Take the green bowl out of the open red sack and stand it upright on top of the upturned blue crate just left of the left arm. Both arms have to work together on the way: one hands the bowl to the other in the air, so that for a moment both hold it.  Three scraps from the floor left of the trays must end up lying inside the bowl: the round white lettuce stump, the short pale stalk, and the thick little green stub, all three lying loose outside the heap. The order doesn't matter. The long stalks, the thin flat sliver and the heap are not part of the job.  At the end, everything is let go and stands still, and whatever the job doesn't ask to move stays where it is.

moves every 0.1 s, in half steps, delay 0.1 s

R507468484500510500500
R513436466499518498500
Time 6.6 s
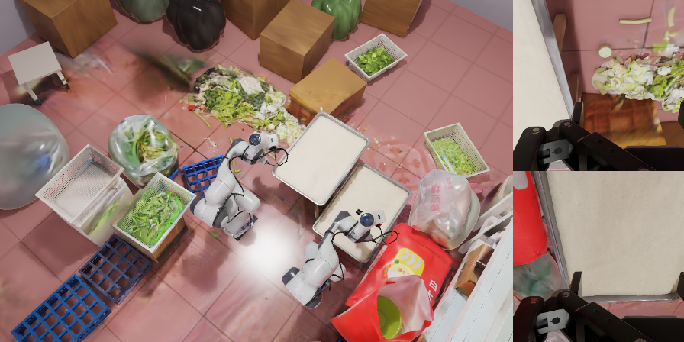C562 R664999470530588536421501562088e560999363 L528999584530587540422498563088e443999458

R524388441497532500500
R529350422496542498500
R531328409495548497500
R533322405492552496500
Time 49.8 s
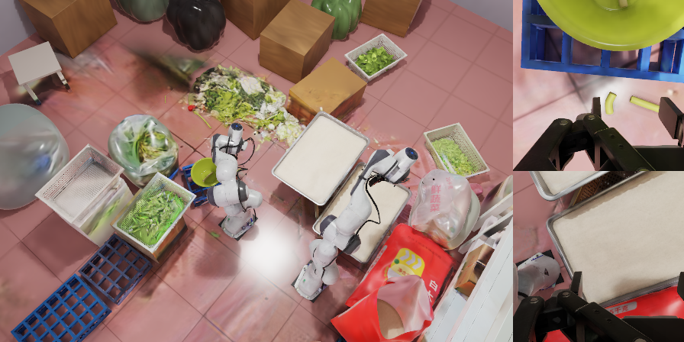C562 R661999496479598504587517547088e606988421 L464999586482598493459499591062e469993478

L576654538492514509500
L538678521492506506500
L512688508494502505500
L501664504
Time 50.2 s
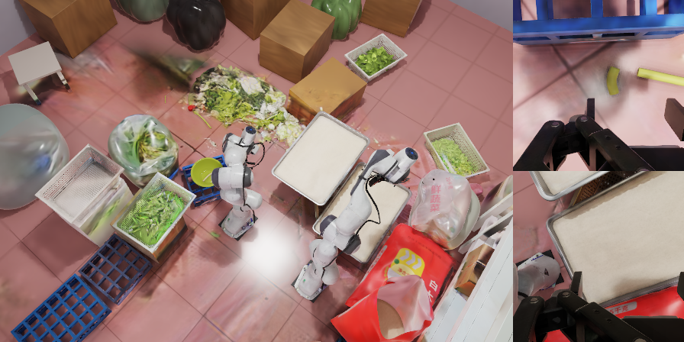C562 R661999496479598504587517547088e606988421 L477999592477597493470500595068e474987499

L497638503
L494586502
L494544505503496503500
L492510509504494502500
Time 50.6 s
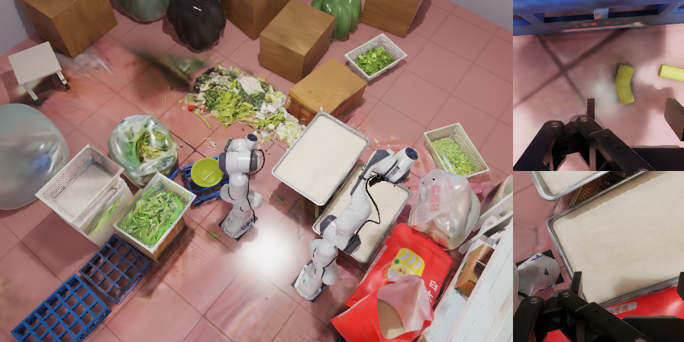C562 R661999496479598504587517547088e606988421 L477999591476597491472502596068e481988519

L493494511507494502500
L495490509506494501500
L494492505506494501500
L495494504503494500500
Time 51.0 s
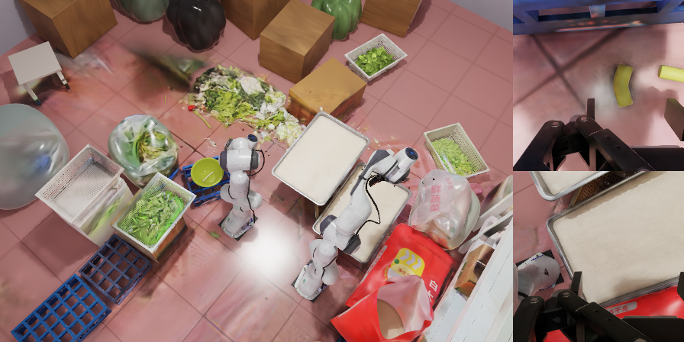C562 R661999496479598504587517547088e606988421 L477999592475596491471501596068e482988522

L497494500
L500494500
L502496499
L502496499
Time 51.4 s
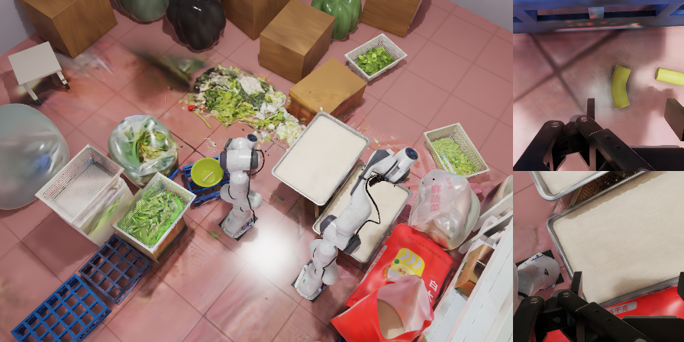C562 R661999496479598504587517547088e606988421 L476999592475597492469500595068e482988522

L500496497
L500498497
L499498496
L501500494
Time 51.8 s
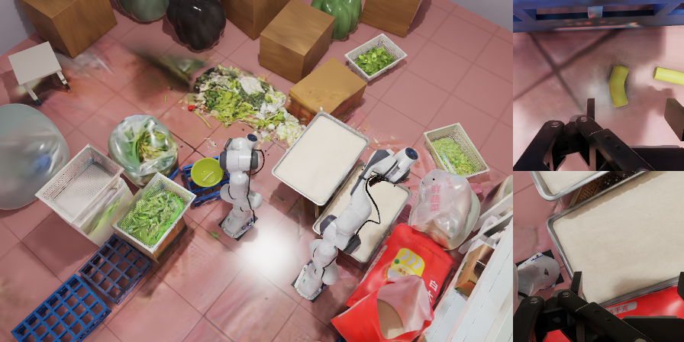C562 R661999496479598504587517547088e606988421 L476999592475597492469500595068e482988522

L501500494
L501500494
L501500494
L500500497
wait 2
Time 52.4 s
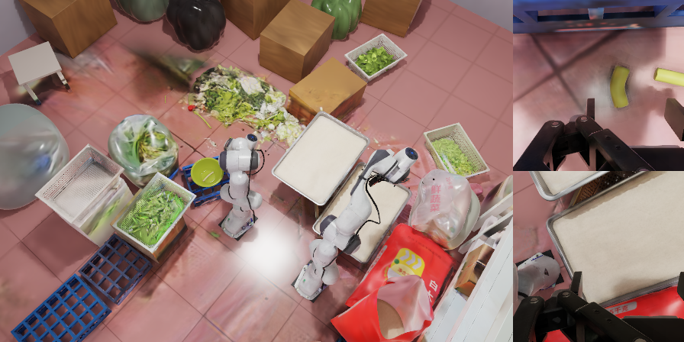C562 R661999496479598504587517547088e606988421 L476999592475597492469500595068e482988521

hold
L501516494500504500477
L498532491500506500477
L495544491502506499476
L492552496502504499491
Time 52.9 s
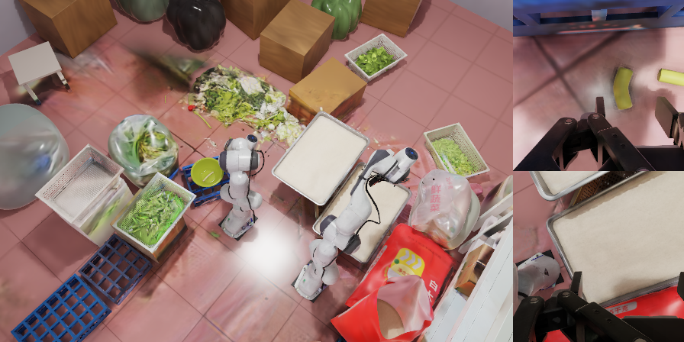C562 R661999496479598504587517547088e606988421 L476999591475596492471501596049e482988522

L487560500
L485564504
L488556507
L492544509
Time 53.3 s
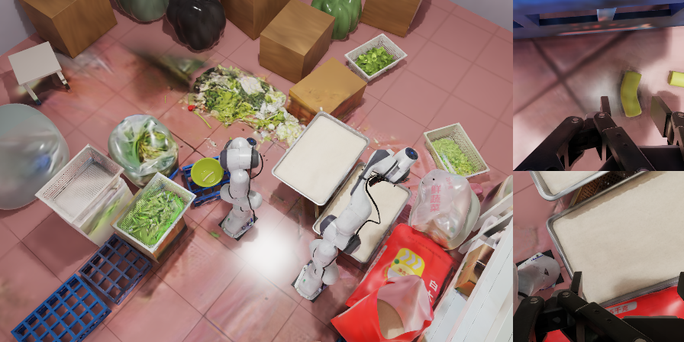C562 R661999496479598504587517547088e606988421 L475999589476597493472500596044e482989525

L492532512
L493524516
L494520518
L494520518
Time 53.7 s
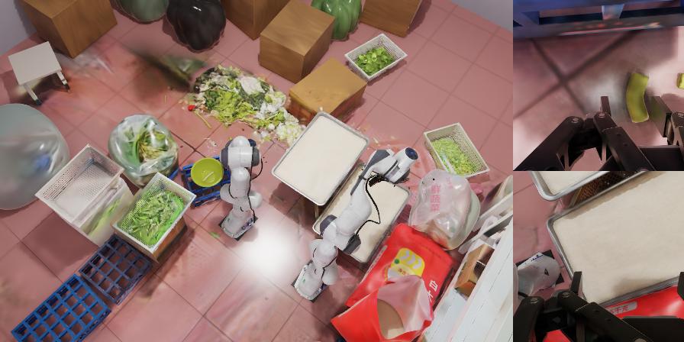C562 R661999496479598504587517547088e606988421 L475999588476597492472501596044e483990528

L492520515501498502460
L492518509498500501460
L495514504498500501460
L498508501498500501473
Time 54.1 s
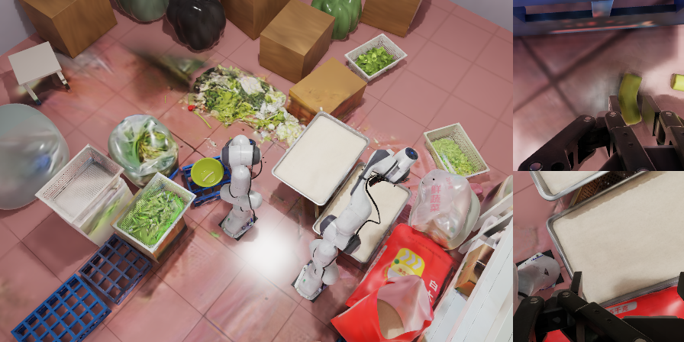C562 R661999496479598504587517547088e606988421 L475999590475597493472500596025e484991531

L500504500500500500479
L500504500500500500479
L500504500500500500479
L500504500
L500504500
L500504500
L500504500
L500504500
L500504500
L500504500
L500466500
L500428500500498500490
L502372499
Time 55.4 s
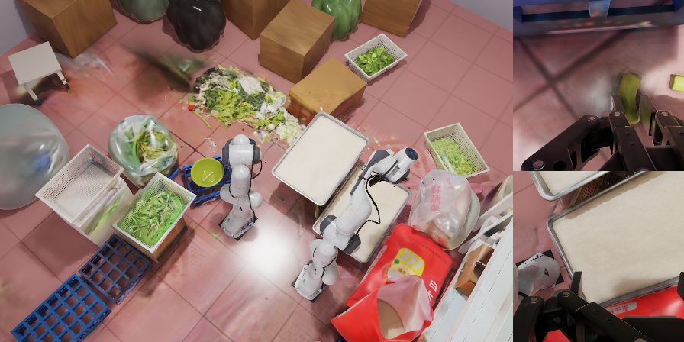C562 R661999496479598504587517547088e606988421 L474999591475597493472500596022e483990530

L506320492500496497490
L514284486501496492490
L521268475503496487490
L494284455506488482490
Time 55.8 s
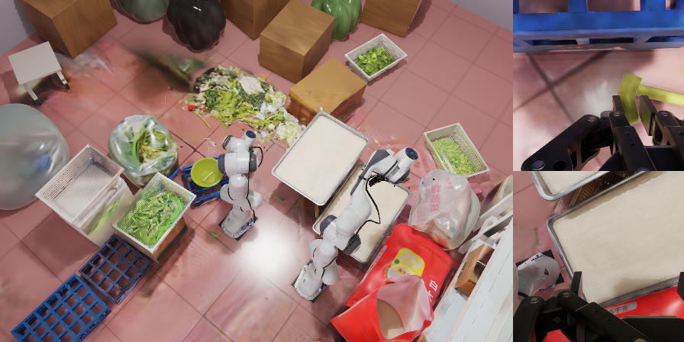C562 R661999496479598504587517547088e606988421 L470999594471595491467499594022e479988513

L466308443508478478490
L420366426510464471490
L383412418513454466490
L362452412513448463490
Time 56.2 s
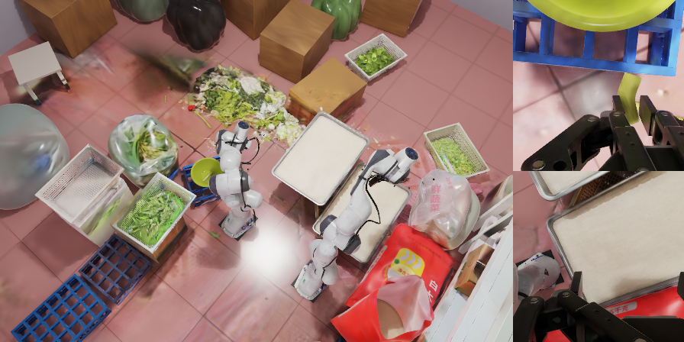C562 R661999496479598504587517547088e606988421 L460999591477597492453496588022e471990486

L359472412515448462490
L372494414513454466490
L385506424514460470490
L413528442512476477490
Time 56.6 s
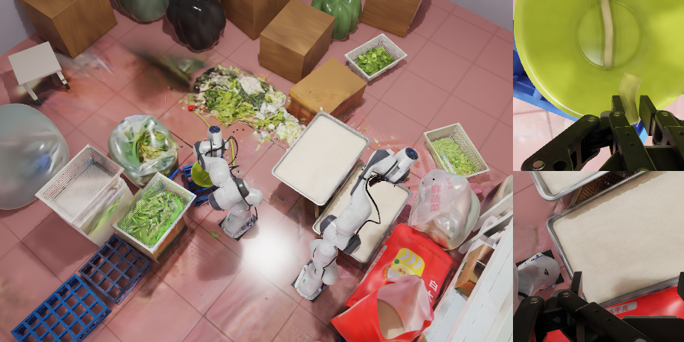C562 R661999496479598504587517547088e606988421 L433999578493600494427499569022e470994474

L436546457510488484490
L472538476505500491490
L500526490502506493490
L517514502499510496490
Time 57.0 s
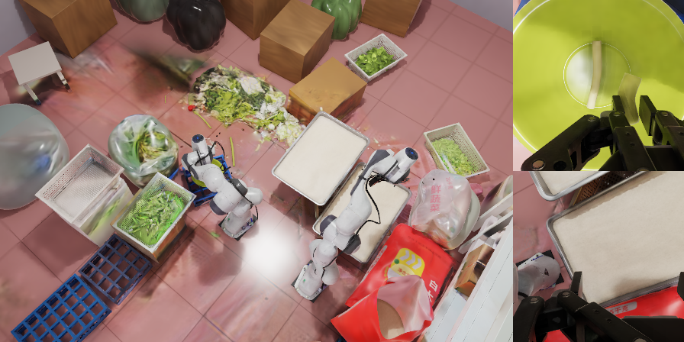C562 R661999496479598504587517547088e606988421 L419999571500600498419501559022e469995472

L522506505500510497490
L522502505500510497490
L524500504502510496490
L524500504502510496490
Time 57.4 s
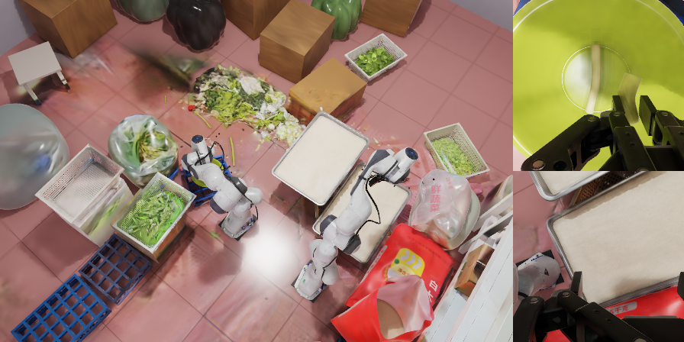C562 R661999496479598504587517547088e606988421 L419999571500600498420501560022e469994473

L521500503502506496490
L518498503
L514496504
L511496504
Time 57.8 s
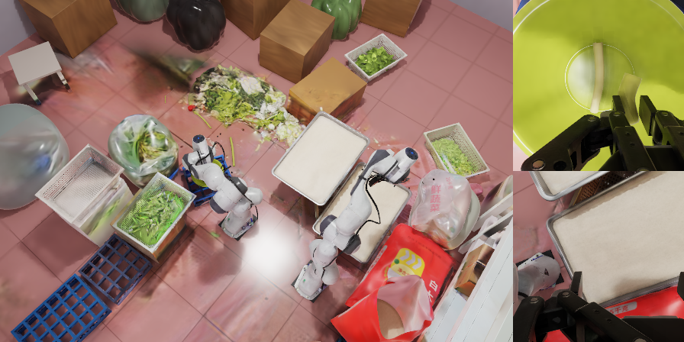C562 R661999496479598504587517547088e606988421 L421999571500600497422502562022e469994473

L510494502
L506494501
L504494499
L504496499
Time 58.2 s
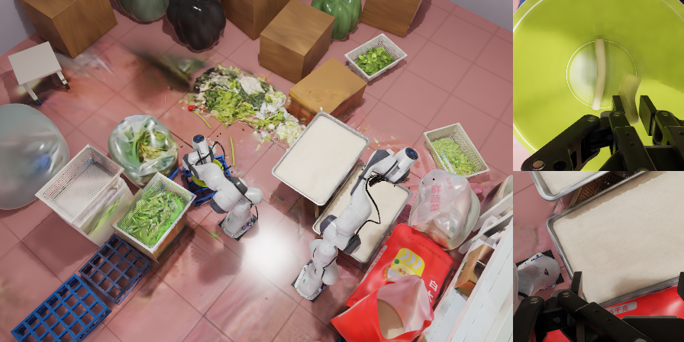C562 R661999496479598504587517547088e606988421 L421999572501600498422502562022e469994473

L503498497
hold
hold
L499502496
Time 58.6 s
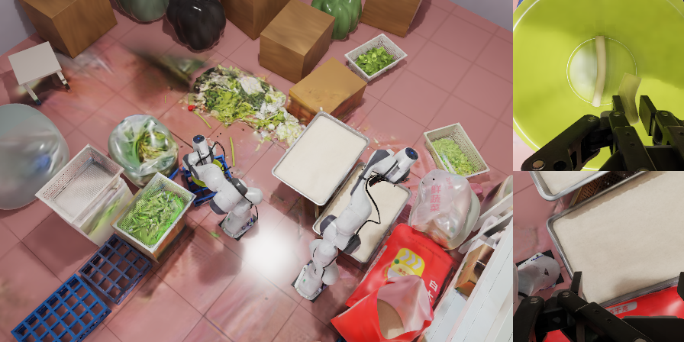C562 R661999496479598504587517547088e606988421 L422999572501600499422502562022e469995472

L497502497
L497500497
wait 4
L497518500
L496536501
L496552501
L495566504
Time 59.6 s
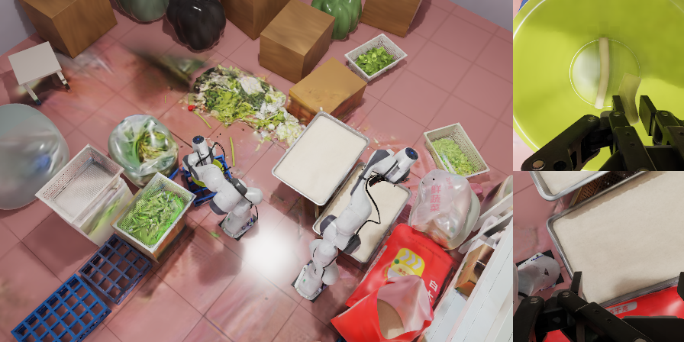C562 R661999496479598504587517547088e606988421 L422999571503600499421503562022e469995472

L492572506
L489574506497504505490
L485556507495504507514
L484540506494504508513
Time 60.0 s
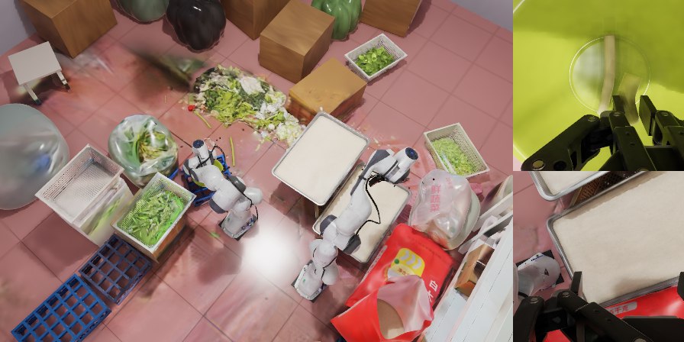C562 R661999496479598504587517547088e606988421 L424999571505600501421503561022e467994475

L484524506494504508513
L484516506495504507507
L484474506496504508500
L484436506496504508500
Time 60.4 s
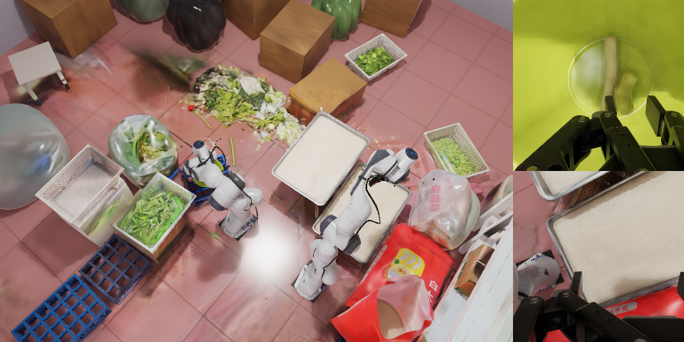C562 R661999496479598504587517547088e606988421 L424999571504600500421503561035e467993477

L513394513497514505500
L547360519498522501500
L604380531505536496500
L649416542508546491500
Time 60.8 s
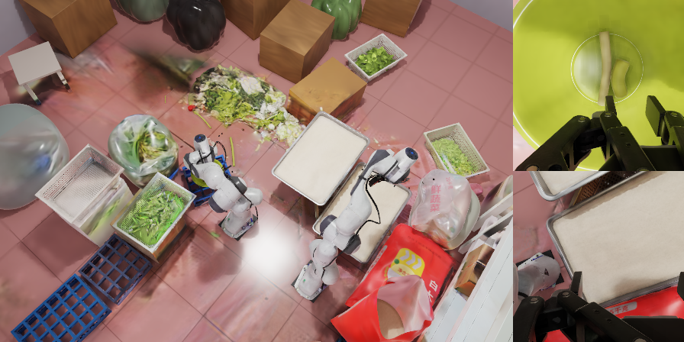C562 R661999496479598504587517547088e606988421 L426999573502600496425504567035e468994473

L680460548507554486500
L691490549504558486500
L691512552501560489505
L687524556501558489505
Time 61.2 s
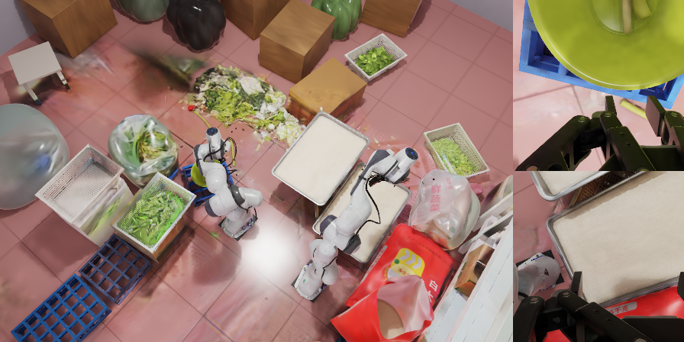C562 R661999496479598504587517547088e606988421 L450999581507600499446505584035e463998467

L679536565502556490511
L669548573501554492507
L662562579501552494513
L658570584497552497508
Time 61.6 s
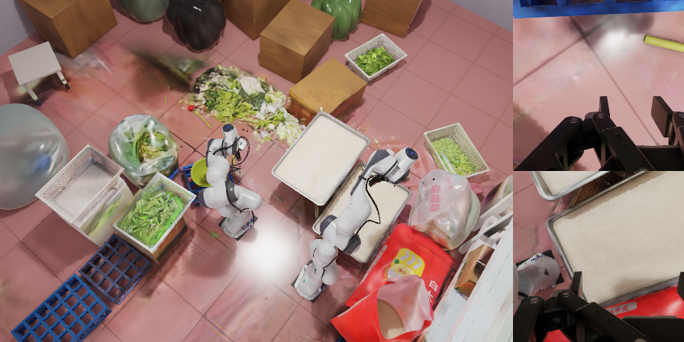C562 R661999496479598504587517547088e606988421 L479999589515599499473505596046e457996477

L652574589497550497514
L649574595497550500507
L647574602498550501514
L647574604501550502507
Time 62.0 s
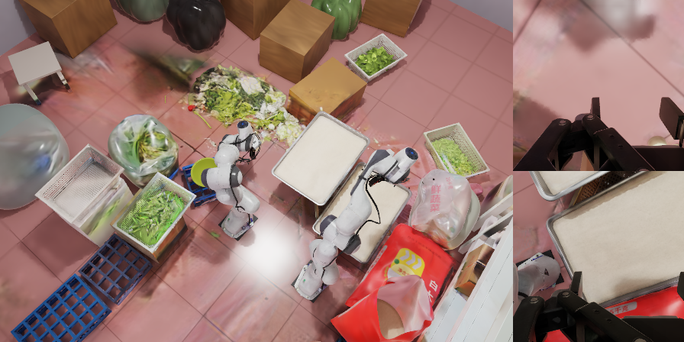C562 R661999496479598504587517547088e606988421 L505999599520598495499505600060e462990500

L646576607501550502513
L646578607503550503507
L643582607504550505513
L645586609505550503507
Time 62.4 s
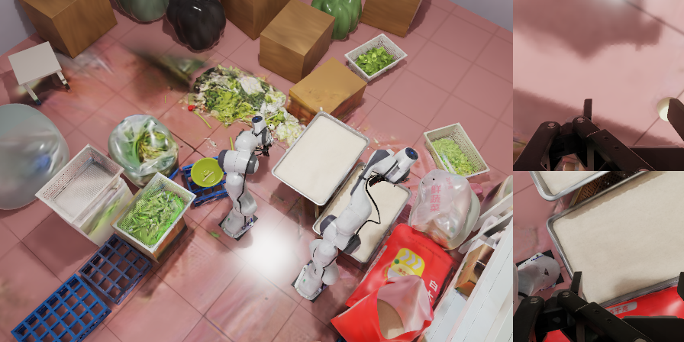C562 R661999496479598504587517547088e606988421 L530999611524597490525503597073e484989521

L643602600503550503510
L642614593501548502500
L616618580501540502500
L593618571498532501500
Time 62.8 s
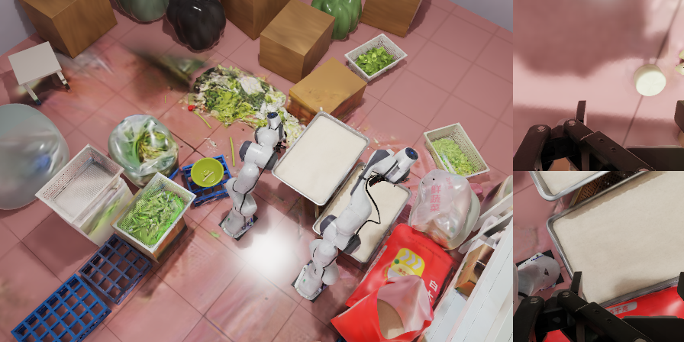C562 R661999496479598504587517547088e606988421 L553999623523597488548499587083e509997535

L551586552497520500500
L521554535497510500500
L502526522
L498510510
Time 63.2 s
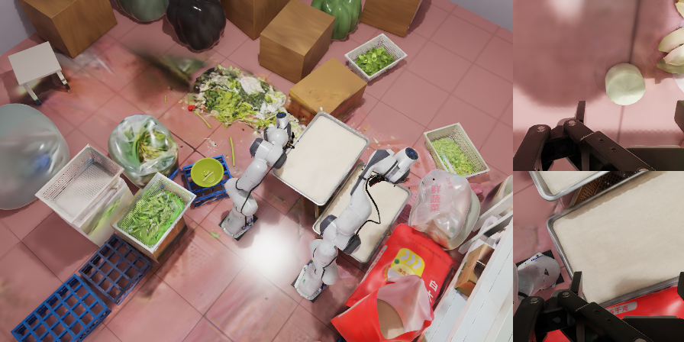C562 R661999496479598504587517547088e606988421 L562999629520597486558500582083e521999544

L497506503
L497508500
L497510500
L498510501
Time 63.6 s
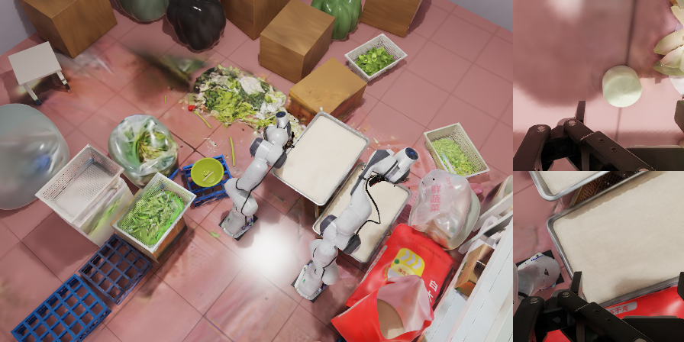C562 R661999496479598504587517547088e606988421 L562999630521597486558500581083e521999545

L498508501
L501508502
L501506502
L501506502
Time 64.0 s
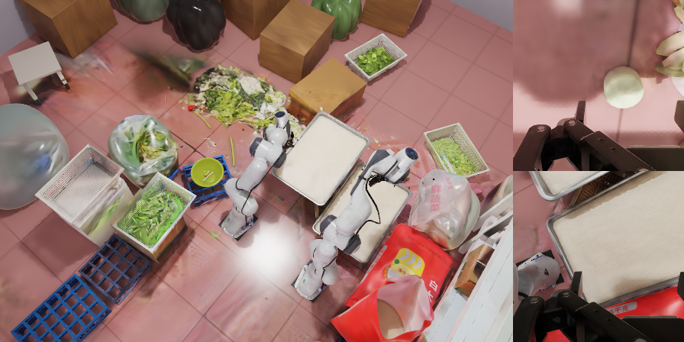C562 R661999496479598504587517547088e606988421 L562999630521597485558500582083e521999545

L500504503
hold
hold
hold
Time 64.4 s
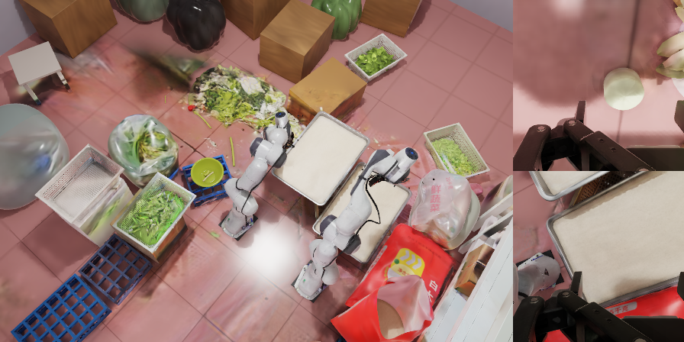C562 R661999496479598504587517547088e606988421 L562999630521597485558500581083e521999545

hold
hold
L503514497500500500485
L508528494500500500485
L511540491500500500485
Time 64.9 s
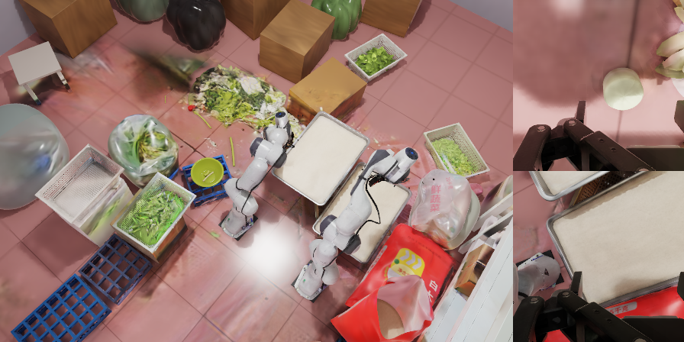C562 R661999496479598504587517547088e606988421 L562999630521597485558500582076e522999546

L512548493
L512550495
L509548498
L506532501
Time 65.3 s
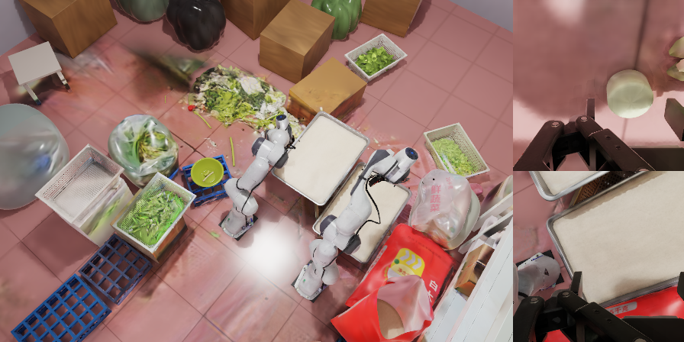C562 R661999496479598504587517547088e606988421 L564999628521596484558501582068e524999547

L504518505
L502506506
L502498506
L501498504502500499460
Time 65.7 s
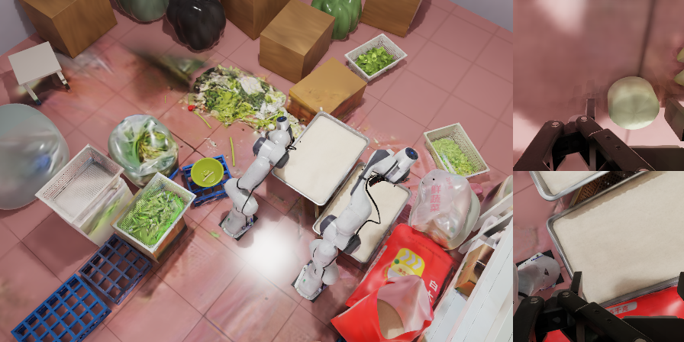C562 R661999496479598504587517547088e606988421 L564999628521597484558501581068e525999548

L500498503502500499460
L501500502502500499460
L500500500502500499460
L500500497500500500460
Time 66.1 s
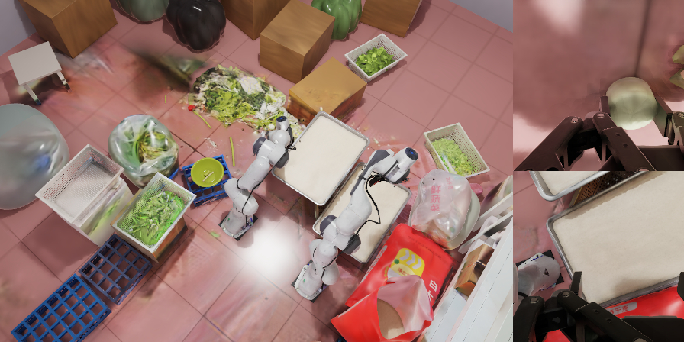C562 R661999496479598504587517547088e606988421 L564999628521597484558500582045e525999549

L500500497500500500460
L500500497500500500460
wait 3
L489466493500496503490
L478432489500490503490
L448386475497478505490
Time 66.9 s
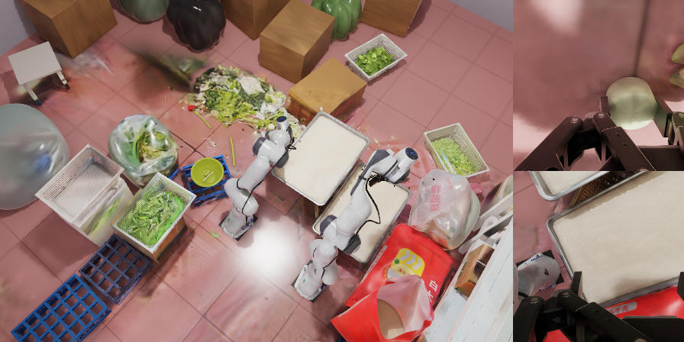C562 R661999496479598504587517547088e606988421 L564999629521596485558500582045e524999548

L419350458494468508490
L380346431491460510490
L358356407489454509490
L341386390488450510490
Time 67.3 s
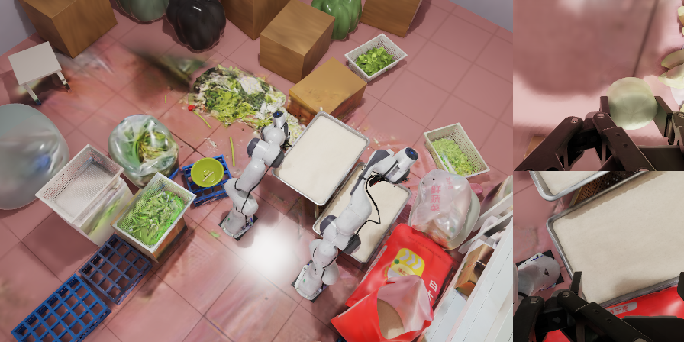C562 R661999496479598504587517547088e606988421 L554999629520597488545501589045e515999541

L335410380486450509490
L335426380488450507490
L339432384489448506490
L343432389492448506490
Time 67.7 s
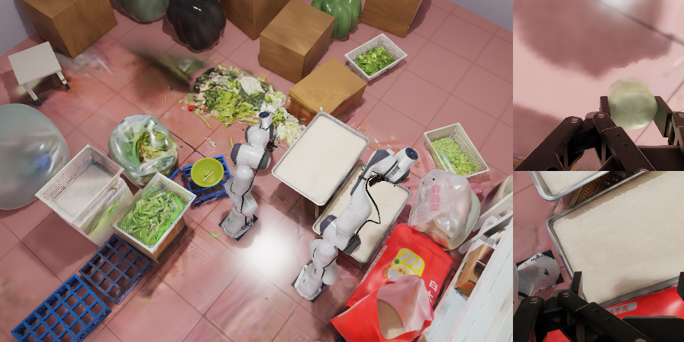C562 R661999496479598504587517547088e606988421 L529999617517598488521508597045e494991527

L345430395492448506490
L343428396493448504490
L342428397493448504490
L342428400494448505490
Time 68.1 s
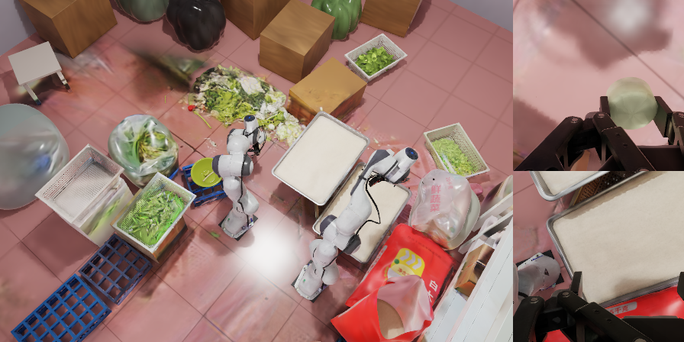C562 R661999496479598504587517547088e606988421 L504999605515598488496512599045e471988511

L344430400494448508490
L347432403493448511490
L347434406493448511490
L344444403495446512490
